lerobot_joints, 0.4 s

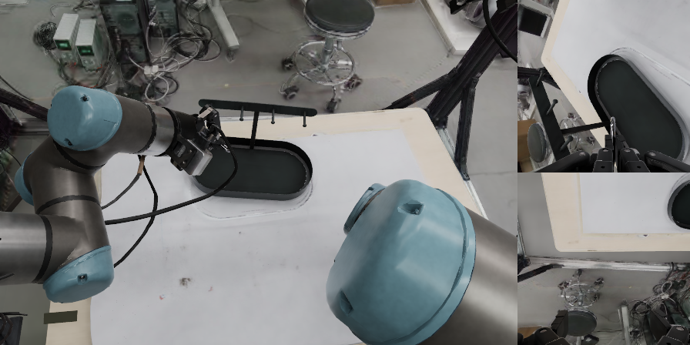R joints 45 -126 111 -96 -70 -42, 377 -495 412, 47 1 -88, -1 100 0, 87. L joints 13 -89 134 -176 -77 -108, 309 -42 184, 37 -57 -74, -45 59 -67, 6. Camera -112 3 760, 50 -17 -85, -17 -98 9
{"right_j1.pos": 44.8, "right_j2.pos": -125.8, "right_j3.pos": 111.0, "right_j4.pos": -95.8, "right_j5.pos": -70.3, "right_j6.pos": -41.9, "right_grip.pos": 100, "left_j1.pos": 13.2, "left_j2.pos": -89.1, "left_j3.pos": 134.1, "left_j4.pos": -176.0, "left_j5.pos": -76.8, "left_j6.pos": -107.8, "left_grip.pos": 7}

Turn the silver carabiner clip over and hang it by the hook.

{"right_j1.pos": 44.8, "right_j2.pos": -125.8, "right_j3.pos": 111.0, "right_j4.pos": -95.8, "right_j5.pos": -70.3, "right_j6.pos": -41.9, "right_grip.pos": 100, "left_j1.pos": 24.5, "left_j2.pos": -85.4, "left_j3.pos": 135.6, "left_j4.pos": -186.4, "left_j5.pos": -97.6, "left_j6.pos": -120.2, "left_grip.pos": 0}
